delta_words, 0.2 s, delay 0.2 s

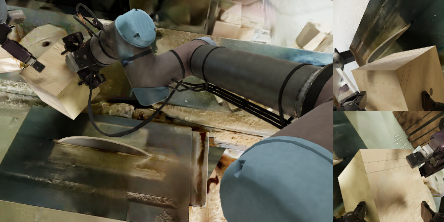R -247 544 449, -67 70 23, -45 -63 63, 88. L -332 543 444, 67 70 -23, -45 63 63, 88. Camera 760, 4 87 50, 100 -5 0

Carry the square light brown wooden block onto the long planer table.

R right 26 down 3 away 18 cw 2 tipleft 1 L right 33 down 7 away 20 cw 2 tipright 1
